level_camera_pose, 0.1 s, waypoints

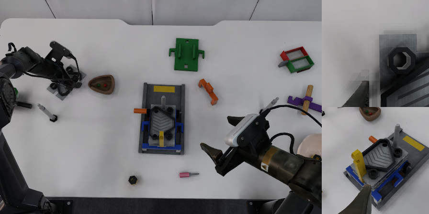R 142 608 182, -58 59 56, 72 6 69, 93. L -341 840 466, 20 94 28, 83 -1 -56, 99. Camera 858, 0 92 38, 100 0 0
R535652295442559556572506569093 L415710367520594528583499444099

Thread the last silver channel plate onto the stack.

L415710367520593529582500443057
